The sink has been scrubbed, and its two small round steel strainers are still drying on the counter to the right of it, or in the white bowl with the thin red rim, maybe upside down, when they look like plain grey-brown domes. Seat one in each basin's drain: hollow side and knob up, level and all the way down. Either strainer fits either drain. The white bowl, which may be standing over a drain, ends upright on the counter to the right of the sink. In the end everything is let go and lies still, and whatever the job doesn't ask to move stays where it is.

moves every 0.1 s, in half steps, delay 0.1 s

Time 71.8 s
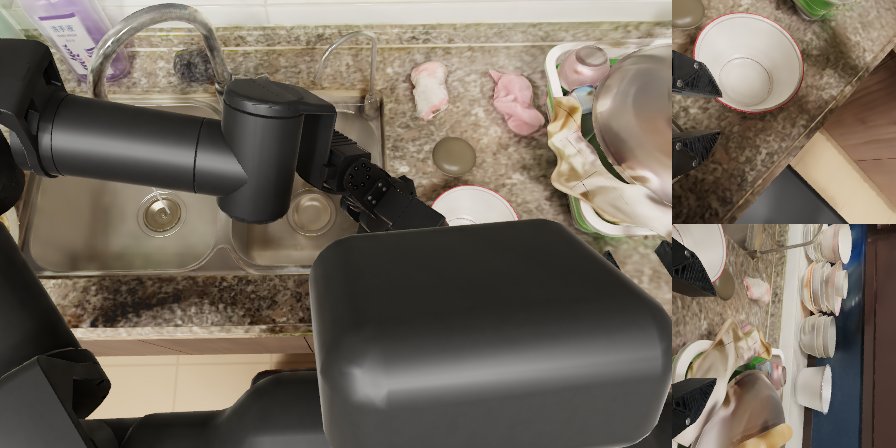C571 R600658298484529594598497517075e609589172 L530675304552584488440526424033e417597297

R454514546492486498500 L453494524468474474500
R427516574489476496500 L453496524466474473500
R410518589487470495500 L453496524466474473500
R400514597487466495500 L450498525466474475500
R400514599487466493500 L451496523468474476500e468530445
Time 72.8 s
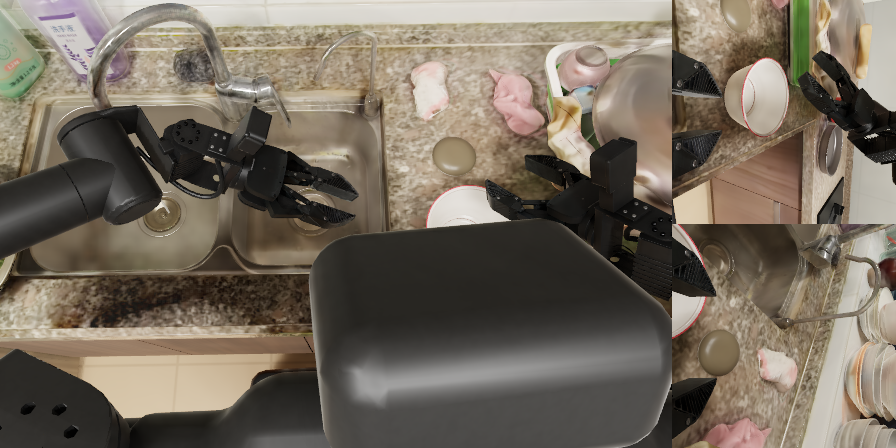C571 R565673333455559567584502555075e644601230 L506670315591537483486489402033e395610269

R483514537464500473500 L451498523468474476500
R487512536464500473500 L451500523468474476500
R489514537465500471500 L449500523468476474500
R493516537465502471500 L449500521468476474500
R491516537464502473500 L449502521466474475500
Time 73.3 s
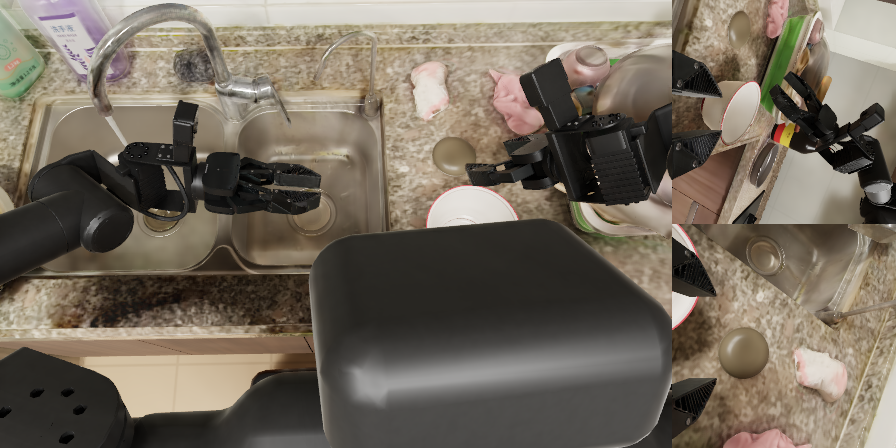C571 R561679341472587540585503553074e635579273 L494667321599510498502462408033e393613262

R493520535464502473500 L452502519466476475500
R491520537464502475500 L452500519468476476500
R492520531468502478500 L458500516473480481500e495512475
R494516529474502479500 L463502513477482483500e496510477
R496514522481502484500 L473500511484486487500
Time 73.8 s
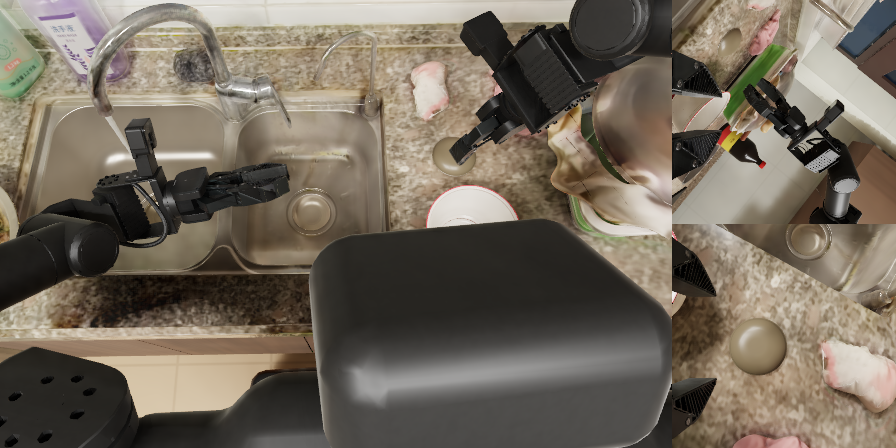C571 R559683347494599509587501550074e608567298 L482666326598491518508436423033e391616257

R497510518486502489500 L482502507489492492500
R503508507493502495500 L491500504494496497500
R504504503 L496502501
R504502499
hold
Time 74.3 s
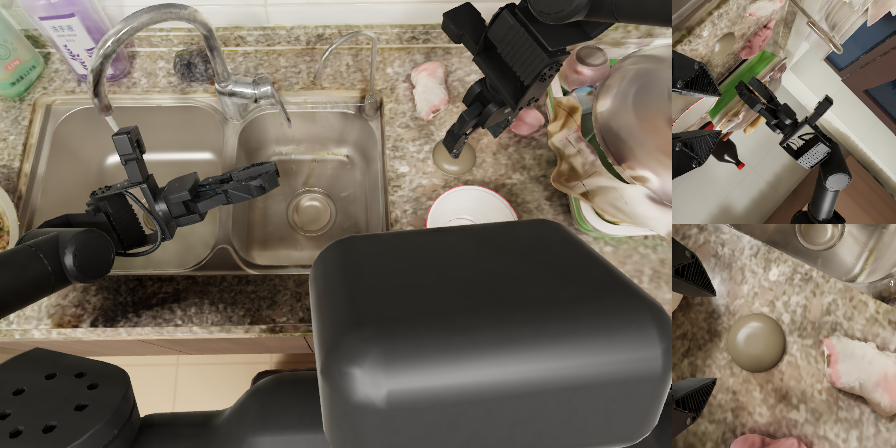C571 R558685350500600501587500549074e595569305 L479666327596487524509431428033e391616255

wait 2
R497530507
R493556517
R490574520
R488576522
R491562513
R495548505
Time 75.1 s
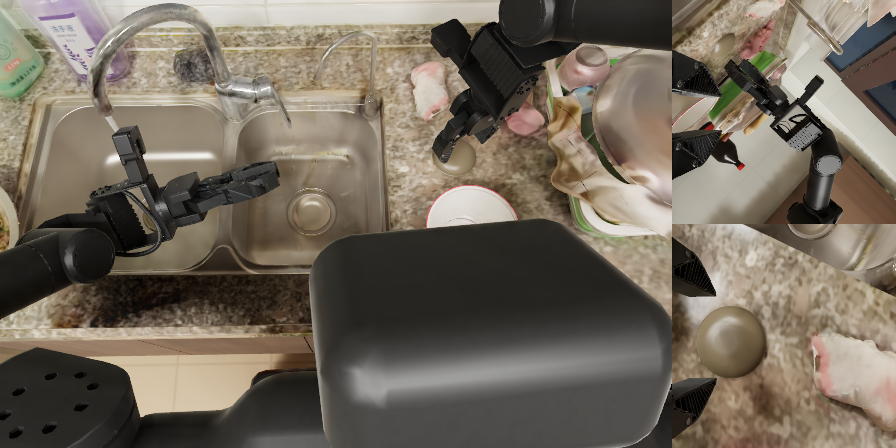C571 R557699354500600501587500549074e590578309 L479666327596487524509431428033e391616255

R497538504
R498536502
R500522502
R500508500
hold
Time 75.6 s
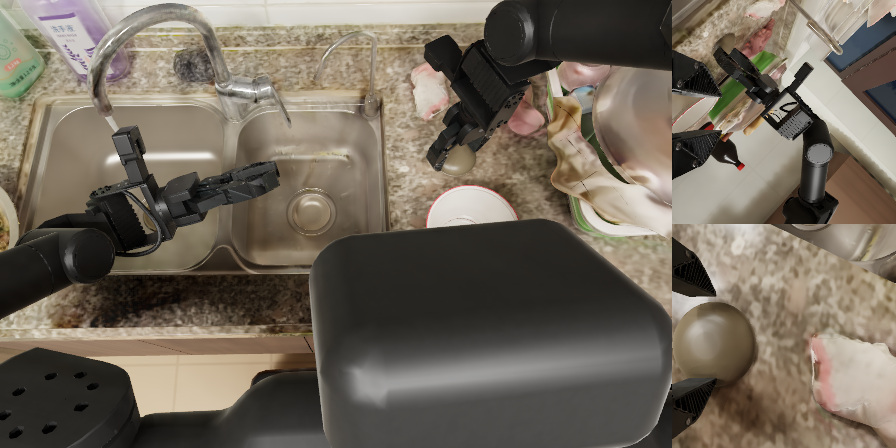C571 R556707355500600500587500549074e587584310 L479666327596487524509431428033e391616255

hold
R500500502500500500495
R500500502500500500495
R500500502500498500495
R500500500500498500495
R500500500500500500495
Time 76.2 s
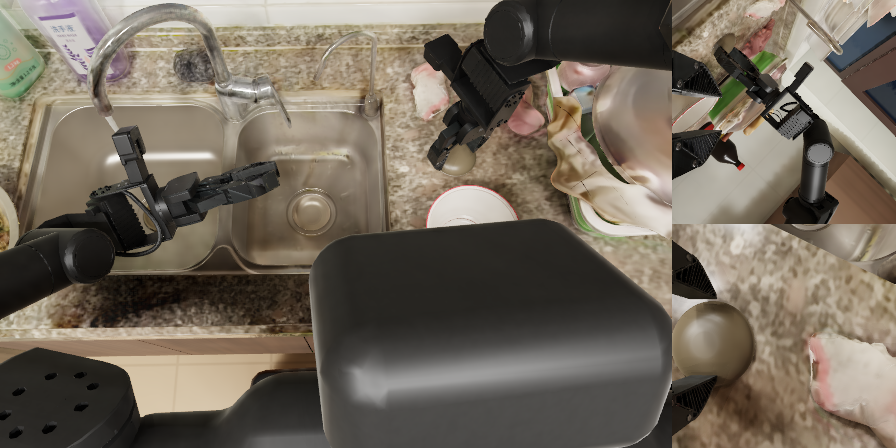C571 R556707355500600500587500549070e587584310 L479666327596487524509431428033e391616255

R500500500500500500495
R500500500500500500495
R500500500500500500495
R500500500500500500495
R500500500500500500495
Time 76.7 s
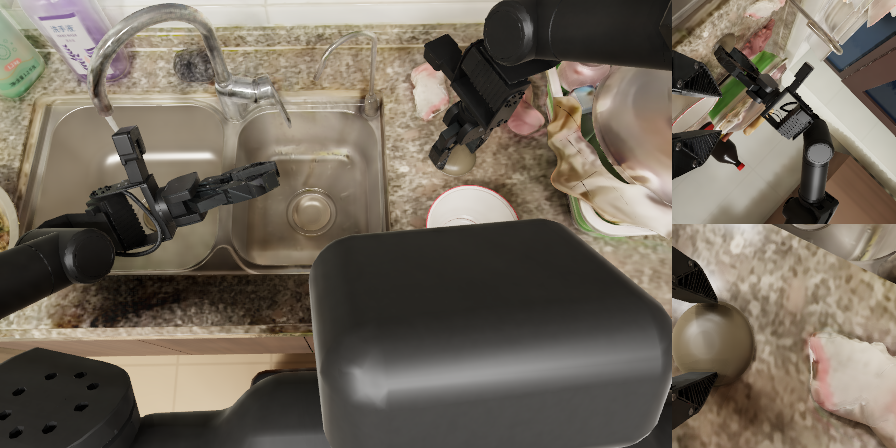C571 R556707355500600500587500549063e587584310 L479666327596487524509431428033e391616255

R500500500500500500495
R500500500500500500495
R500500500500500500495
R500500500500500500495
R500500500500500500495
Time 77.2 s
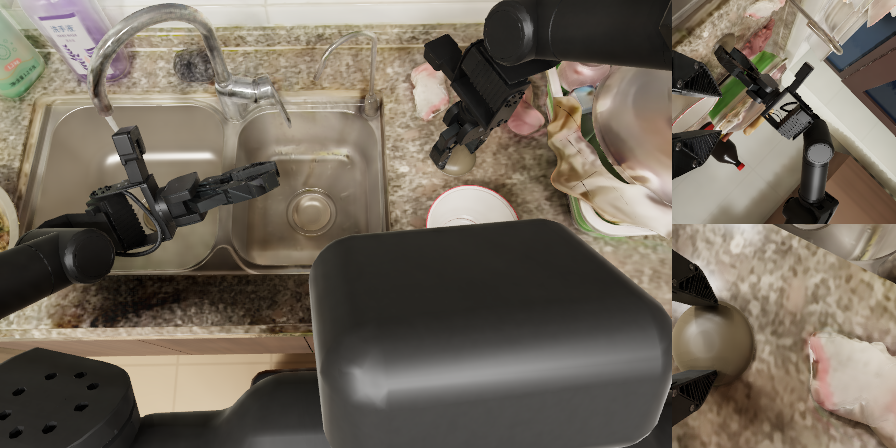C571 R556707355500600500587500549059e587584310 L479666327596487524509431428033e391616255

R478500486500500500508
R457500471
R438500460
R435502457
R435502457
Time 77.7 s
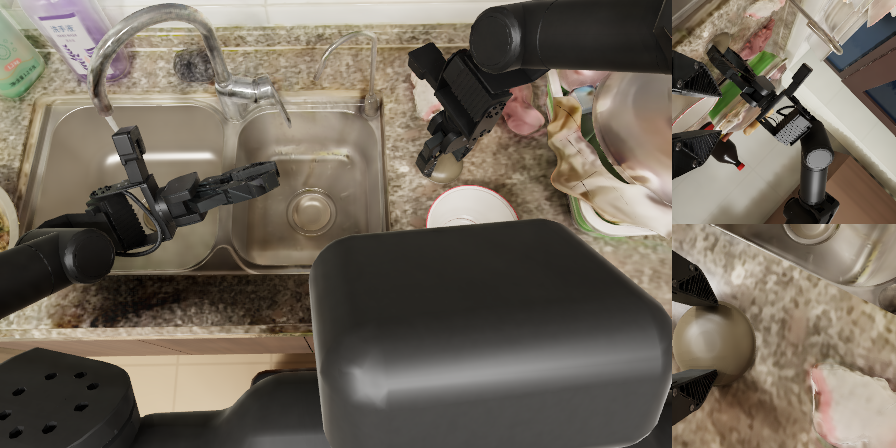C571 R548707351501600501588499548059e586584311 L479666327596487524509431428033e391616255

R435502455
R437500455e493516503
R437502455e493520503
R446502465
R459500472
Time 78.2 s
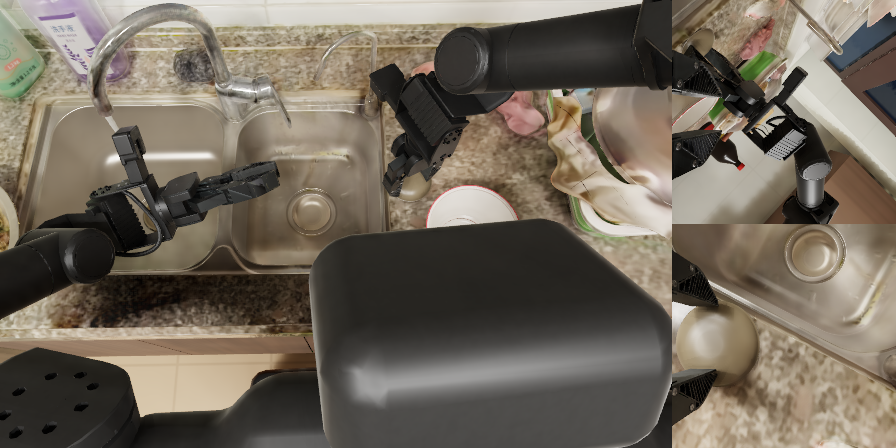C571 R534707341501600501587499549058e583586311 L479666327596487524509431428033e391616255

R479500484
R491500492
hold
hold
R498500500500500500524
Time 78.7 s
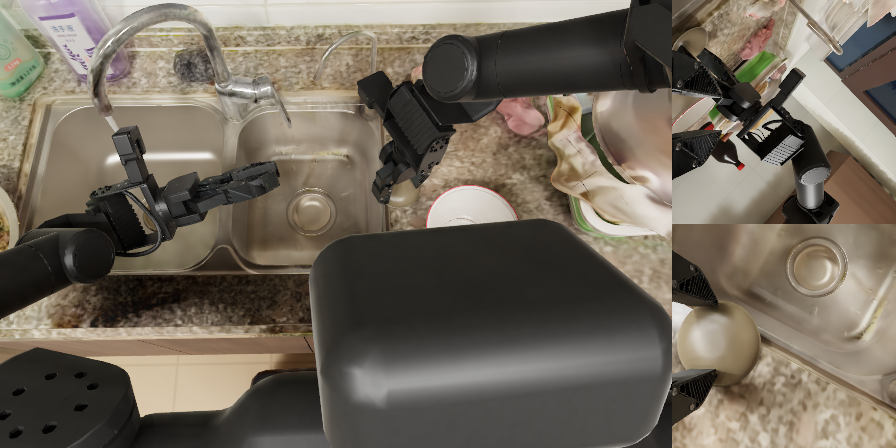C571 R530707338500600500587500549058e582587311 L479666327596487524509431428033e391616255

R498500500500500500524
R498500500500500500519
R500500502500500500507
R500500500
hold
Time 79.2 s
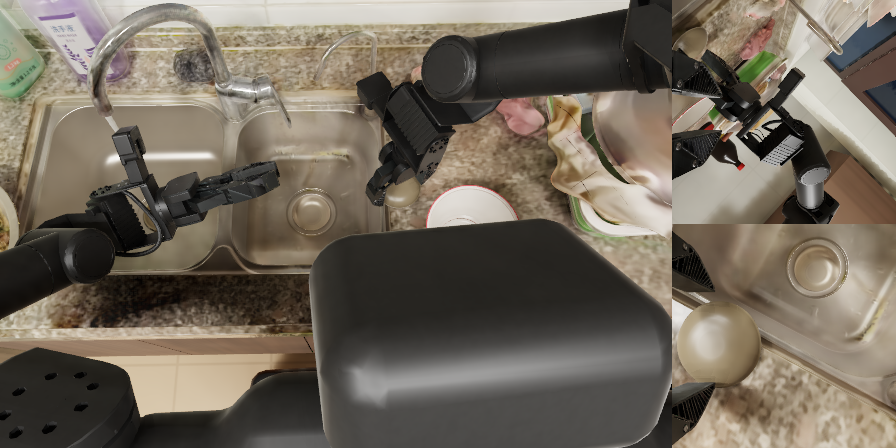C571 R530707338500600500587500549081e581587312 L479666327596487524509431428033e391616255

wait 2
R500500502501510494500
R500500502503518486500
R500504502506526479500
R502506502507532473500e475538503
R500508500508534471500e473552501
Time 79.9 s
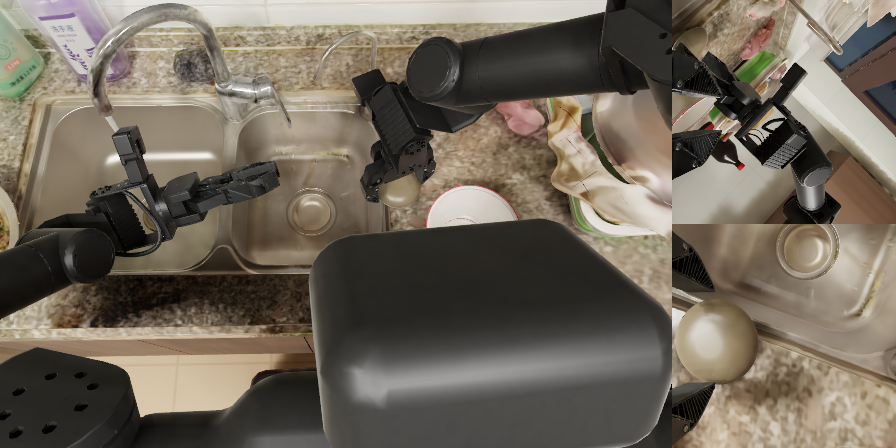C571 R530707339513599503593487534081e577589312 L479666327596487524509431428033e391616255

R490510498507536475500
R490514498505530476500
R493516503504526478500e465556493
R495514503505520485500e483558493
R493516497502516492500
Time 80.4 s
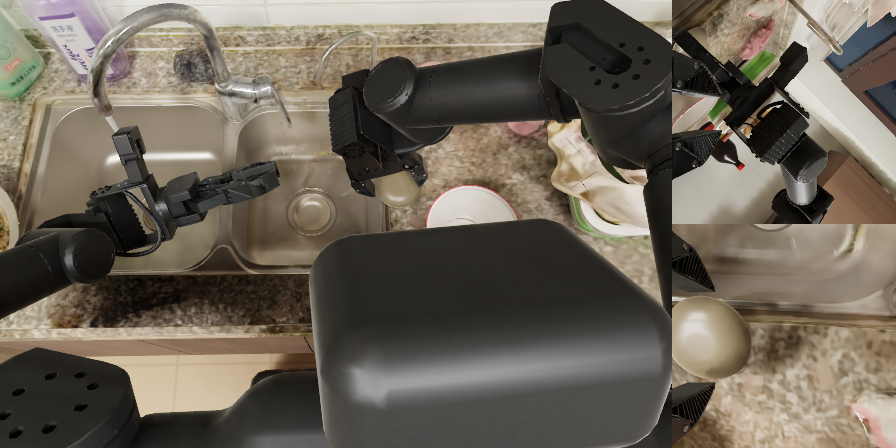C571 R530709340537593502593463506081e568600312 L479666327596487524509431428033e391616255

R494508497501508496500
hold
hold
hold
hold
R500500500500500500460
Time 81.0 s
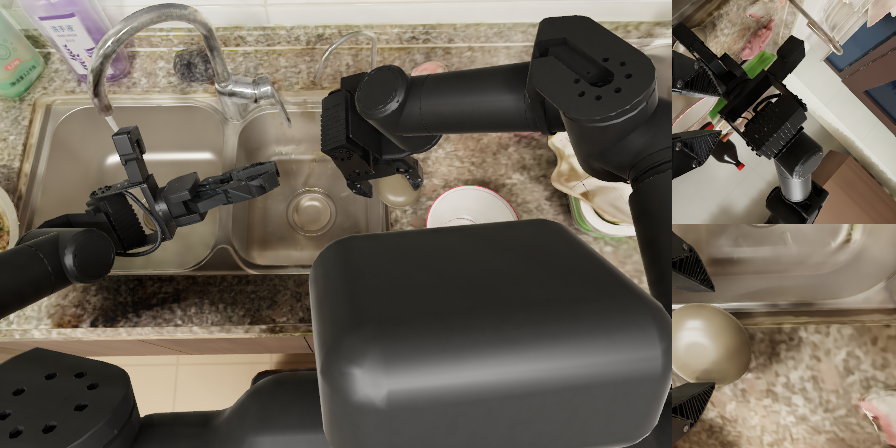C571 R529710340539592501592461501081e567604311 L479666327596487524509431428033e391616255

R500500500500500500460
R500500500500500500460
R500500500500500500460
R500500500500500500460
R500500500500500500460
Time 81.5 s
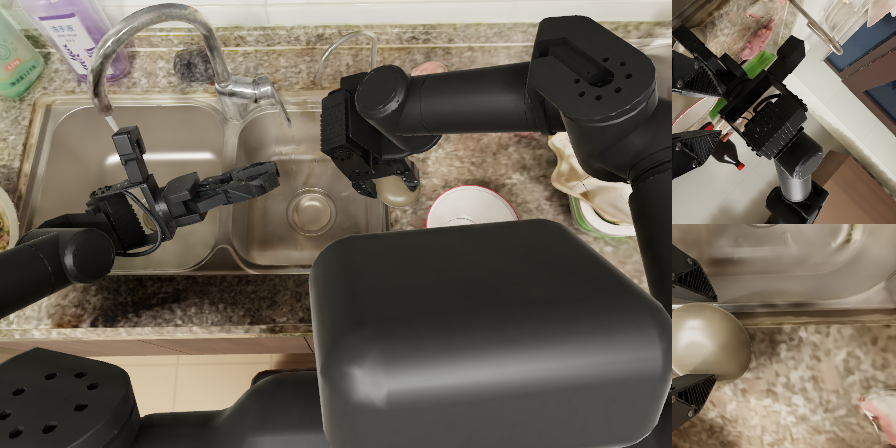C571 R529710340539592501592461501066e568604311 L479666327596487524509431428033e391616255

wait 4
R498468500500500510490
R494438499499502518490
R491428506500504533490e596474500
R481440503500504543490e610488490
R478450496497508546490
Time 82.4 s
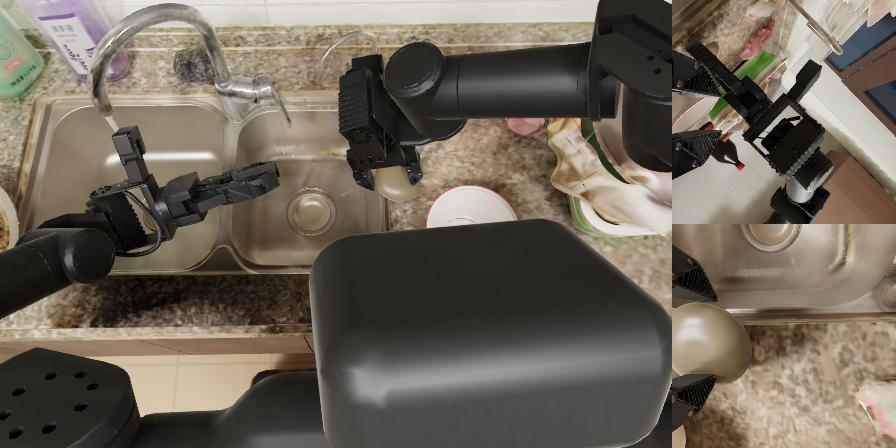C571 R527700339523597499597477500066e580599311 L479666327596487524509431428033e391616255

R475450493497506546490
R476448495497506546490
R476450495497506546490e584516465
R474450495500506545490e577526462
R471454492497506546490
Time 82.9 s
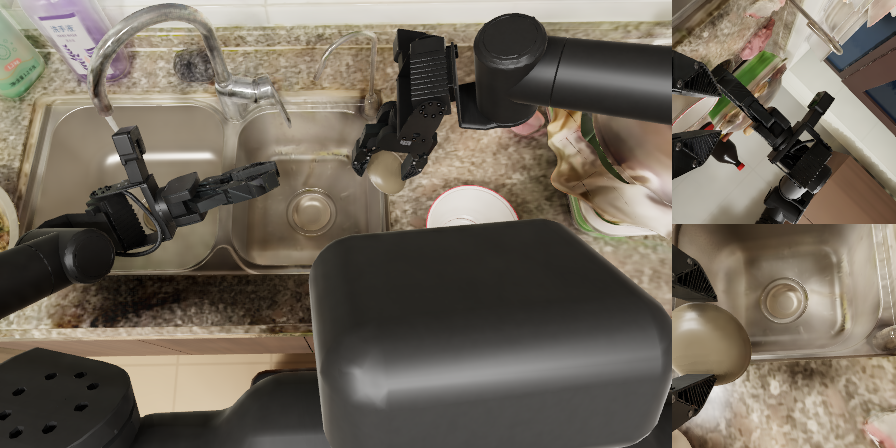C571 R519687337480598497598520495066e603598305 L479666327596487524509431428033e391616255

R473458493497506546490
R478464496498506544490
R483472493498506544490
R483474495498506544490
R485478493498506544490
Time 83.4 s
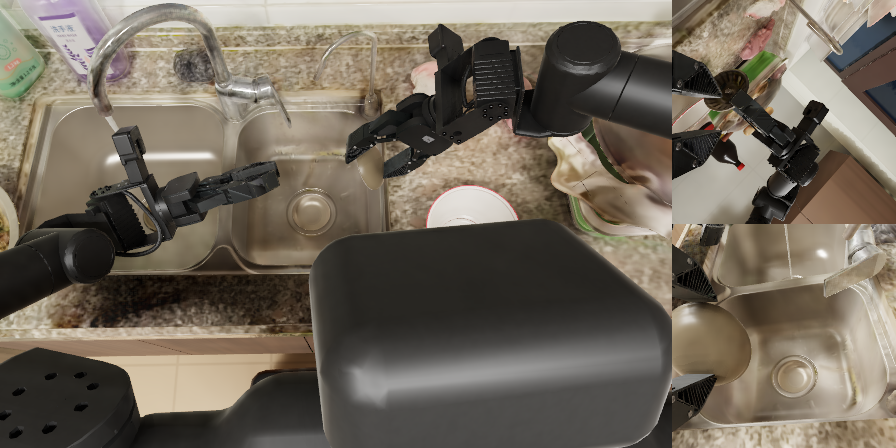C571 R511677335440580497580559490066e616603296 L479666327596487524509431428033e391616255

R483476495498506544490
R485478495496506542490
R482478497496506542490
R480480496498506542490e511538476
R481480494498506542490
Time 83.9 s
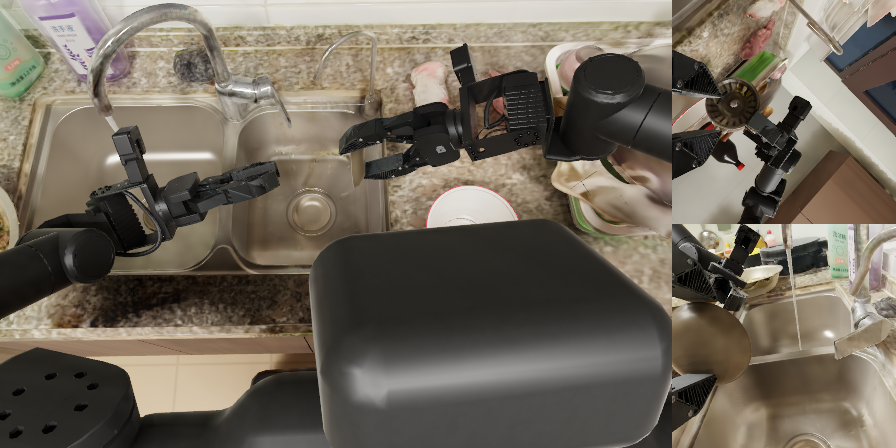C571 R504669333412548498548587486066e622609289 L479666327596487524509431428033e391616255

R485484493497506538490
R489488496496504532490
R490492498498504522490
R490494498499502514490
R496496499498500508490
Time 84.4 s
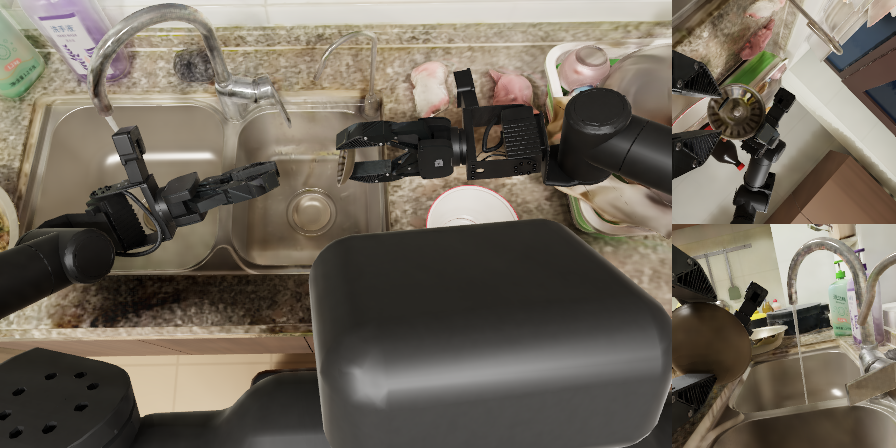C571 R500664332402521501520596483066e622617286 L479666327596487524509431428033e391616255

hold
hold
hold
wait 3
L531496510500500500491
L562492518500500500491
